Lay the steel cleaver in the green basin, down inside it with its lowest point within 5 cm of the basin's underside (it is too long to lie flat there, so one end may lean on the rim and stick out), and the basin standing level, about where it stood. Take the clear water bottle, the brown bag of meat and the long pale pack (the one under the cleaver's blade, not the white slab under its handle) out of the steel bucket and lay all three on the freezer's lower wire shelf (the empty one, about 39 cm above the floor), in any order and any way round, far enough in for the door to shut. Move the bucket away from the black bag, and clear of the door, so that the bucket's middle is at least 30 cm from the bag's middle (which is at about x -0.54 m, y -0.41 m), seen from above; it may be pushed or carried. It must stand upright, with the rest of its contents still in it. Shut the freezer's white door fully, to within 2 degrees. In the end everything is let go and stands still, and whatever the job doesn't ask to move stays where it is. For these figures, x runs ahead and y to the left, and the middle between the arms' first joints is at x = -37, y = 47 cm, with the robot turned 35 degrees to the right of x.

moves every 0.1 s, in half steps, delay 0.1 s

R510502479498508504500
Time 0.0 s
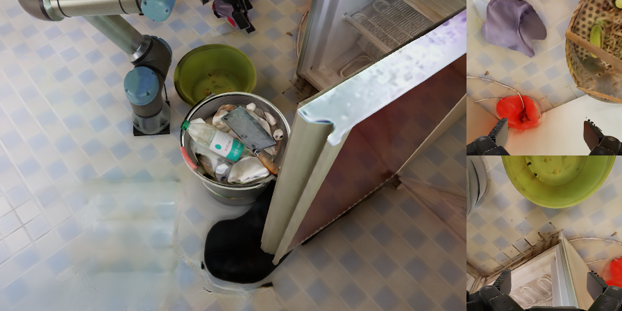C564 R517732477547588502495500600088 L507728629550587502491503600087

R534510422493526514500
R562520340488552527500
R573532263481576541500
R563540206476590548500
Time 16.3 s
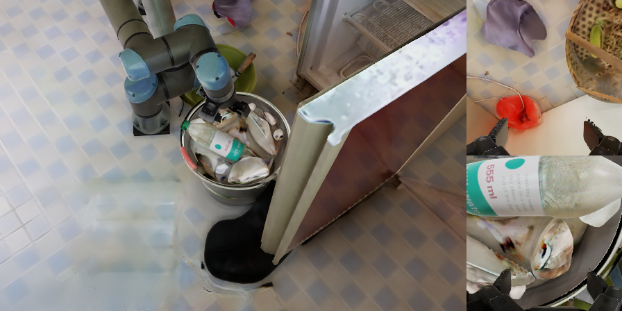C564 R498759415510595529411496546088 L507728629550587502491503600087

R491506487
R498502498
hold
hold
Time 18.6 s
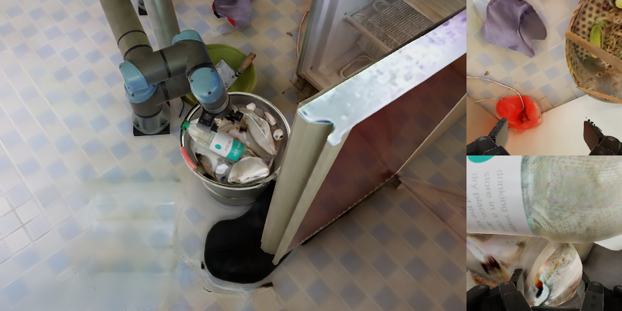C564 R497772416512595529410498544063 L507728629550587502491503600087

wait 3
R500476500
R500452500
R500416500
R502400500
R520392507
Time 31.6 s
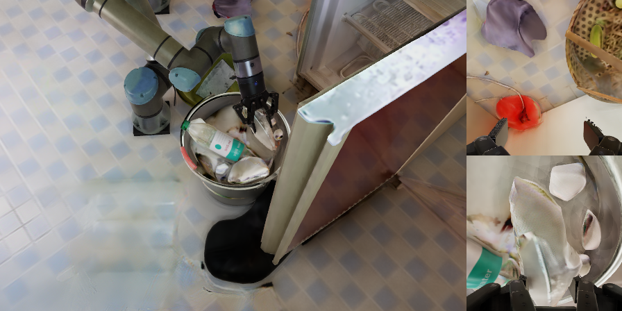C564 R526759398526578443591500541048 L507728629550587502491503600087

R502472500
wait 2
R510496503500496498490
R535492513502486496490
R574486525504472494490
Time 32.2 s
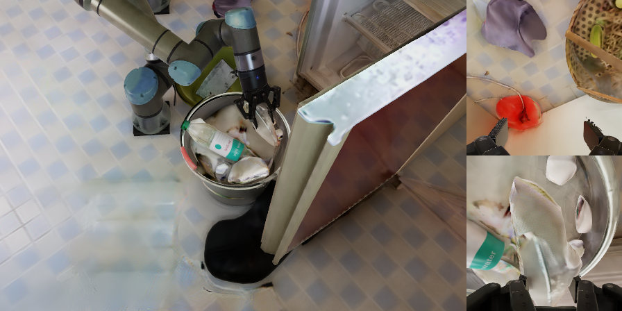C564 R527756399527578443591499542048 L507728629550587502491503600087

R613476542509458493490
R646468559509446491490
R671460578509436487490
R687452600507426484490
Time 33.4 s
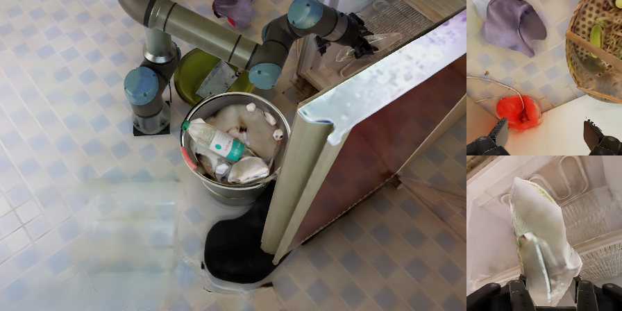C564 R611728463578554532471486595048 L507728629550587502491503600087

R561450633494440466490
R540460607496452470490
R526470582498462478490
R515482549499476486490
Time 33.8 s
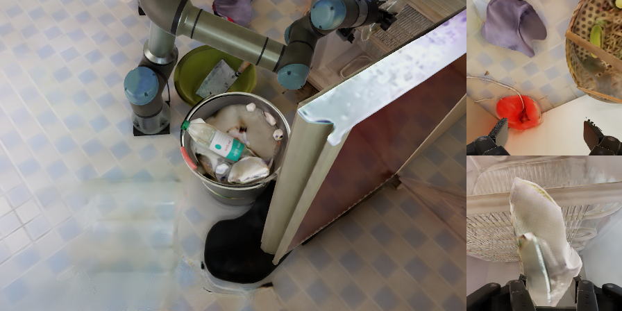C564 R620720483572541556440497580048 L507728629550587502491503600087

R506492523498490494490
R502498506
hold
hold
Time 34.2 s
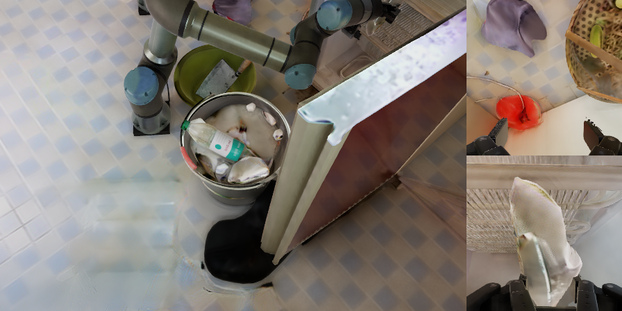C564 R621719486571539559436499577048 L507728629550587502491503600087

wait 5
R508504507
R517510513
R519512513
R519516511
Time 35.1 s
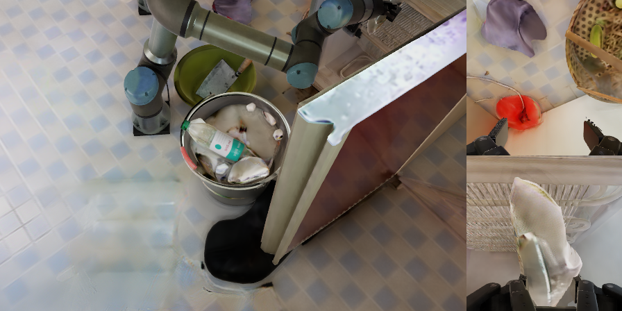C564 R622719488571539559436500577048 L507728629550587502491503600087

R519518513
R517518511
R513522509498500502490
R512526507498500504490
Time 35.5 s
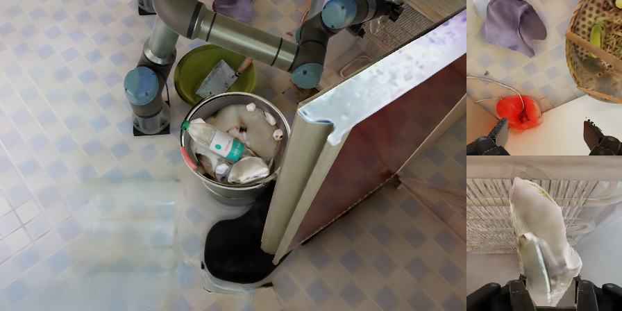C564 R625721490571539559436500577048 L507728629550587502491503600087

R511526509
R512528507495500508490
R510530507493500510490
R508528505493500510490
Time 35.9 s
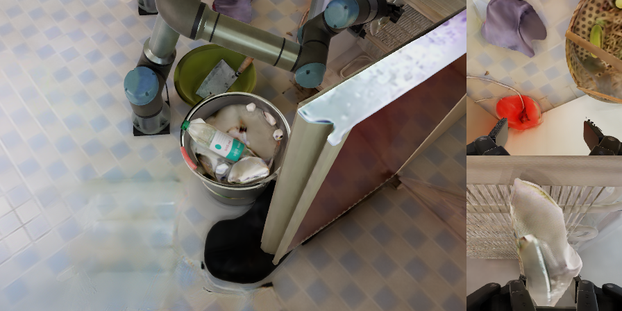C564 R627726492569543558436500577048 L507728629550587502491503600087

R508528505493500510490
R510530505491500509490
R510528505493500510490
R510530505493500508490
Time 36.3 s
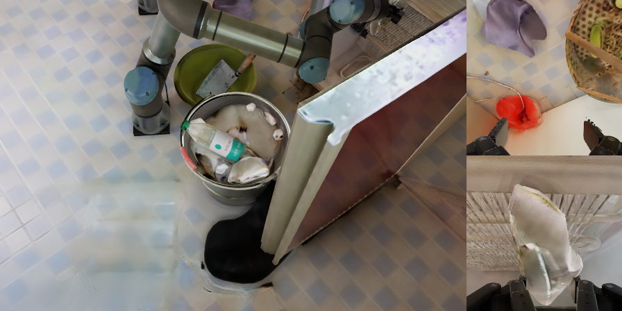C564 R628730493567550555436500577047 L507728629550587502491503600087

R510532505493500510490
R508530505493500508490
R504518502498500506519
R502508500500500502519
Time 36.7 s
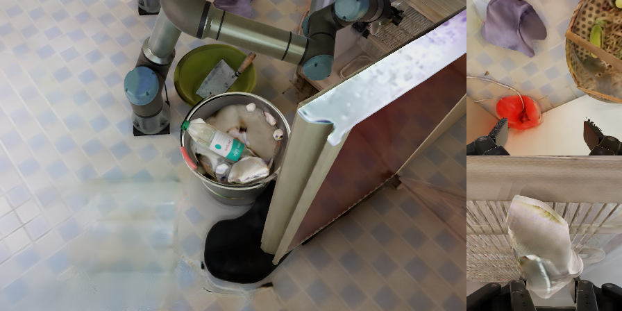C564 R629733493565554554436500577047 L507728629550587502491503600087

R502508500500500502519
R500506500500500502513
R500506500
R500504500
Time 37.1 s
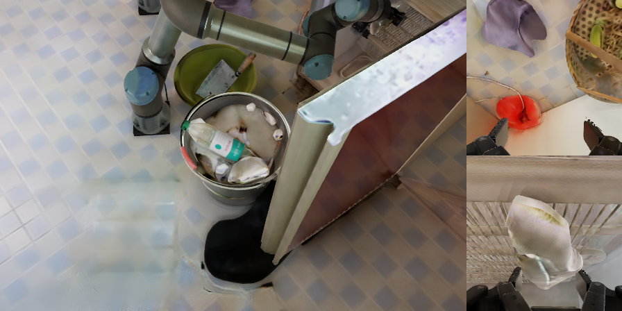C564 R629734494564554554436499577066 L507728629550587502491503600087

hold
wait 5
R477480480
R453460461
R434444443
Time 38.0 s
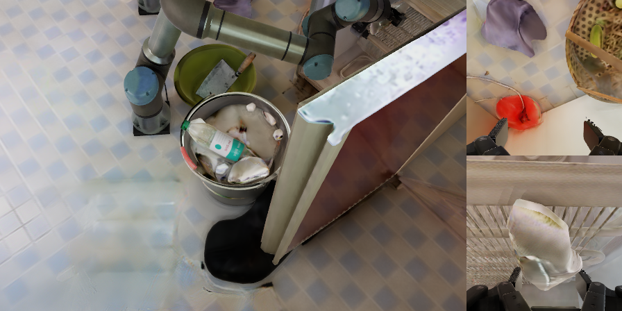C564 R627733492564555554436499577066 L507728629550587502491503600087

R434442443
R440444438500500498523
R445442432500500498523
R467464454500500500521
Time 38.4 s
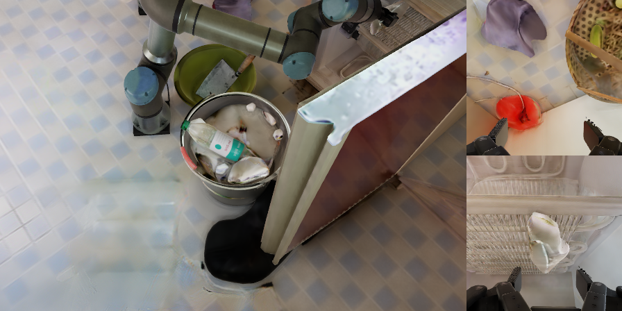C564 R616723481564554554436499577073 L507728629550587502491503600087

R483482479500500500509
hold
hold
hold
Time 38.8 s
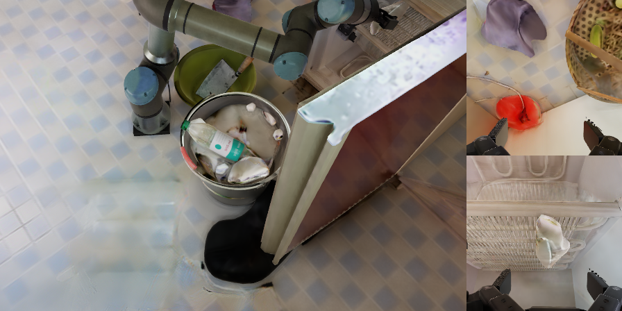C564 R613720477564554554436499577088 L507728629550587502491503600087

hold
R493498485498504500500
R478494444496510502500
R452492386492520503500
R418490332490530505500
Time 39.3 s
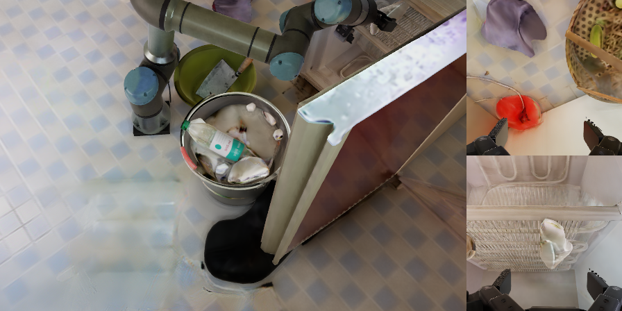C564 R611719471566555551439500579088 L507728629550587502491503600087

R380494295485540509500
R342500274483548513500
R306512271481552515500
R275528285481556519500
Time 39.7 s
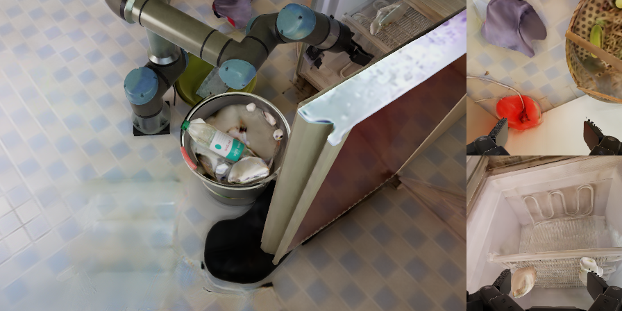C564 R584719430573564524464506593088 L507728629550587502491503600087

R253546314482558521500
R240564347484558525500
R242580383486556525500
R253592418490554527500
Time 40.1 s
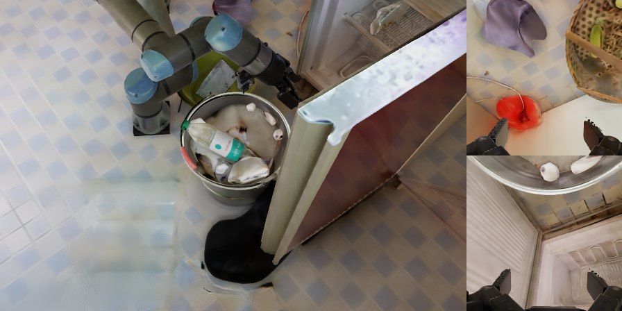C564 R539729400565575491498514599088 L507728629550587502491503600087

R275600450494552526500
R303602474496546524500
R334598490498540522500
R370586501501532518500
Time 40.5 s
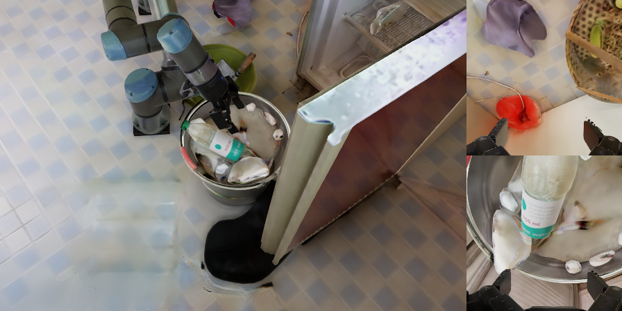C564 R502747393547583472525519595088 L507728629550587502491503600087

R405568505501524514500
R443544506501514508500
R476520502500506504500
R494506502
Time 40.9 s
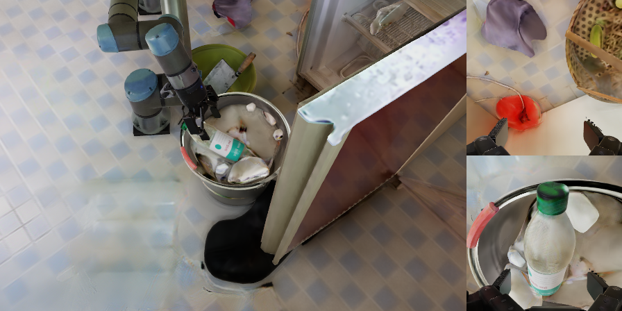C564 R489756394538586467534520592088 L507728629550587502491503600087

hold
hold
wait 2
R504512496
R509522493
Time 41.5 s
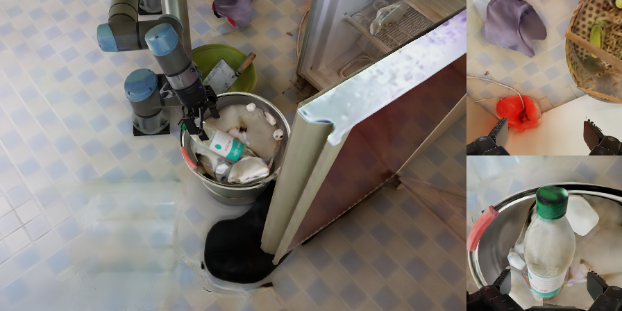C564 R489756394538586467534520592088 L507728629550587502491503600087

R511528491
R511528493502498500500
R511528491
R511528491
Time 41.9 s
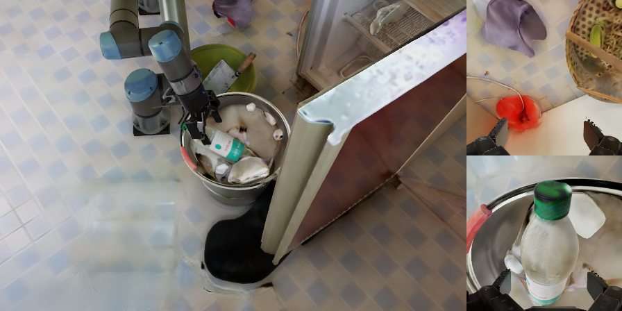C564 R491762392538587468533519592088 L507728629550587502491503600087

R511526491
R511528491
R511526491
R509518493500500500460
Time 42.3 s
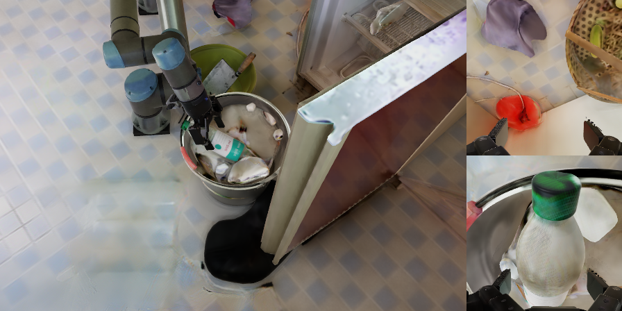C564 R493766391538587468533519592088 L507728629550587502491503600087

R504506496500500500460
R500500500500500500460
R500500500500500500460
R500500502500500500460
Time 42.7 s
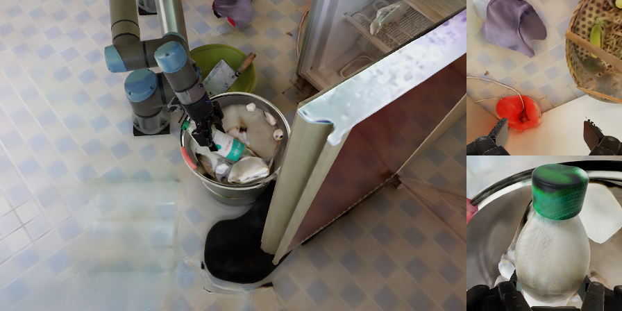C564 R493767390538586468533520592064 L507728629550587502491503600087

R500502500500500500460
R500502500500500500460
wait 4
R500480500
R500458500
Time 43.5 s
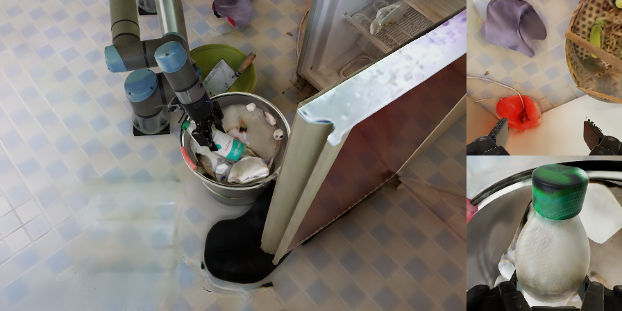C564 R493767390538587468533520592063 L507728629550587502491503600087

R504422502
R508406503498498498490
R529404514496494494490
R546416523495490490490
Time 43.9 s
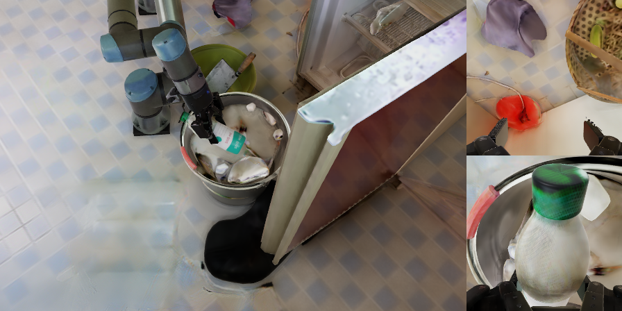C564 R494755391539586468533520592063 L507728629550587502491503600087

R568428535495486486490
R572432535493486485490
R550458524495490490490
R521480510496496496490
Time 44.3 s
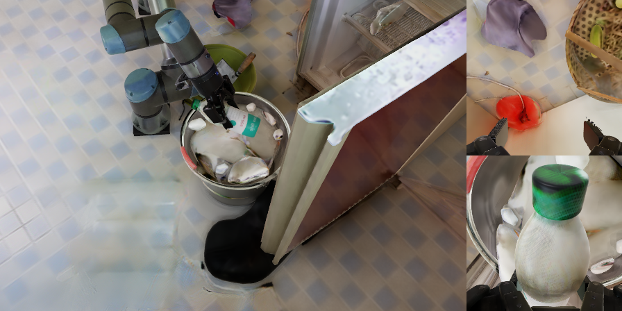C564 R506741398549581469526520594063 L507728629550587502491503600087

R500496498
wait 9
R508494497
R537476493498494494490
R579450488497488488490
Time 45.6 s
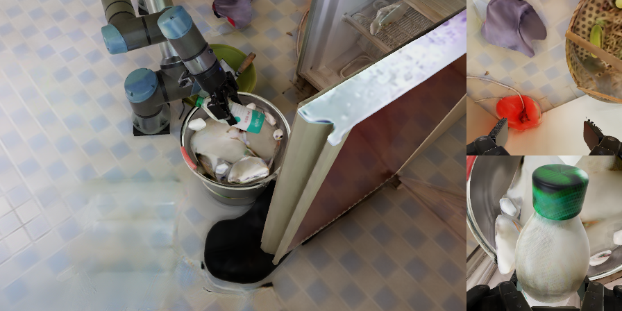C564 R508739397550581468526521594063 L507728629550587502491503600087

R627428487497482482490
R671414496500478476490
R712412513502472472490
R747414544504466468490
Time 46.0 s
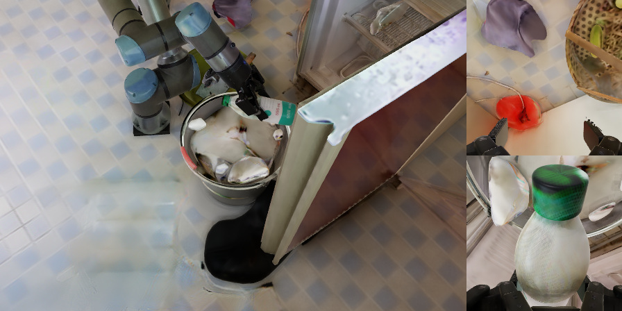C564 R536725396565572475516519597063 L507728629550587502491503600087

R775426582506462466490
R788444627511460465490
R686474596510474479490
R678488621511474481490
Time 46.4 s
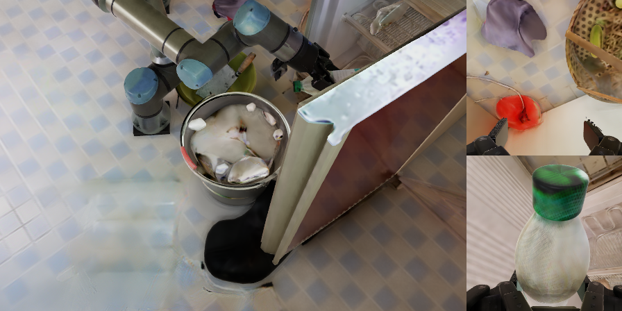C564 R579714411580559493499514599063 L507728629550587502491503600087

R679496655514470479490
R662498646511472481490
R633512654513474485490
R620518665515476485490
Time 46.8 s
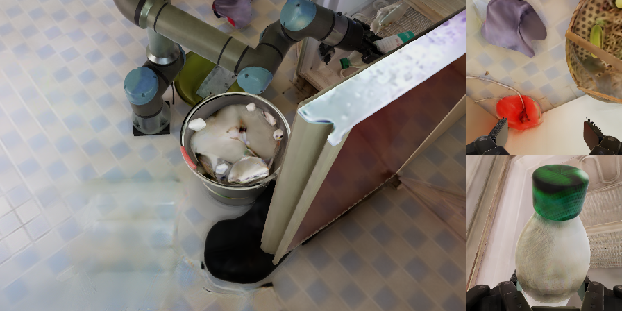C564 R608713435586549511484507598063 L507728629550587502491503600087

R645526721519468483490
R598528675515474489490
R556520614509484493490
R522512552504492496490
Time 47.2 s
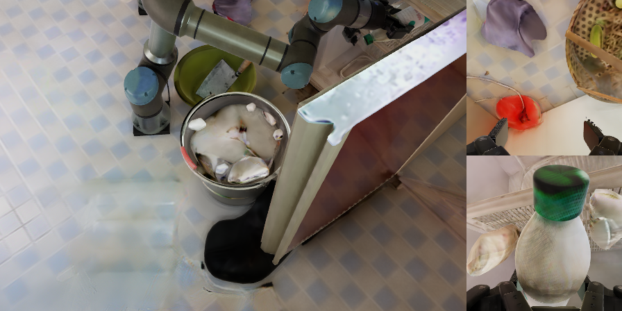C564 R629717469587539531467500594063 L507728629550587502491503600087

R505504512
hold
hold
hold
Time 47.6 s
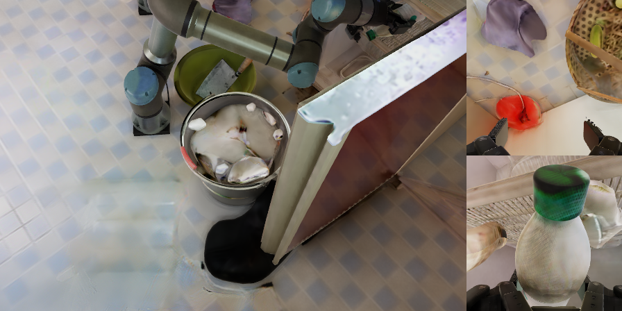C564 R629718471587539532466499594063 L507728629550587502491503600087

hold
R512506503
R522510508
R521510510
R521510510
R523512510
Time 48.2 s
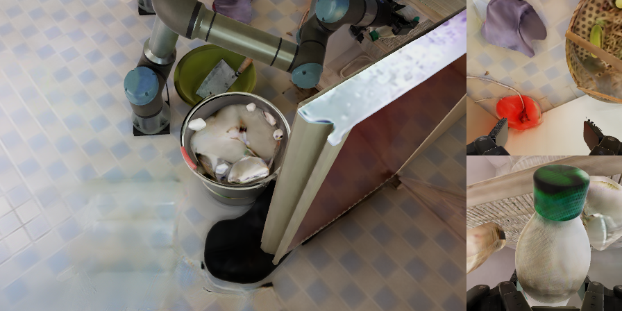C564 R633719471587539531466499594063 L507728629550587502491503600087

R521510510
R519514509
R518516507500500502490
R518518507
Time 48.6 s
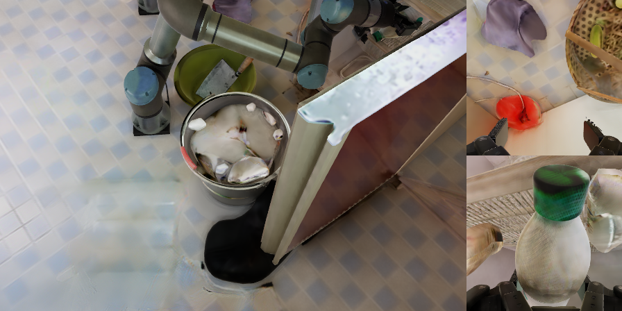C564 R636722473587539531466499594063 L507728629550587502491503600087

R514518507497500508490
R514524507495500512490
R512522507495500512490
R506514504498500506516
